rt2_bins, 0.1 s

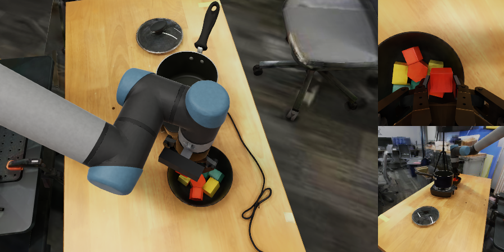R 632 -153 92, -15 -3 -99, -85 52 11, 34. Camera 621 -402 795, 3 45 -89, 100 -8 0

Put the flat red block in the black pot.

0 128 128 128 128 128 128 255
